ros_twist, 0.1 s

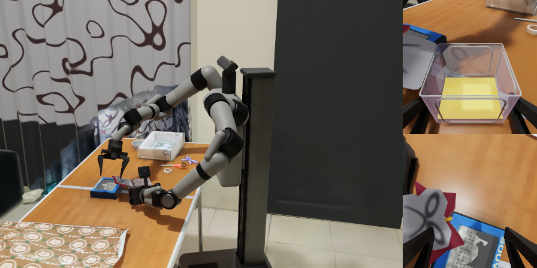R 535 151 101, 19 51 -84, 97 3 23, 74. L 416 184 31, 15 -94 -31, -99 -16 0, 79. Base. Camera 439 1741 838, -15 -93 -34, -99 16 0

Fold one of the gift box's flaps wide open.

right_twist: {linear: {x: 0.007, y: -0.009, z: -0.001}, angular: {x: -0.02, y: -0.02, z: -0.02}}
right_gripper: {position: 0.073}
left_twist: {linear: {x: 0.000, y: 0.000, z: 0.000}, angular: {x: 0.00, y: 0.00, z: 0.00}}
left_gripper: {position: 0.073}
cmd_vel: {linear: {x: 0.000, y: 0.000}, angular: {z: 0.00}}
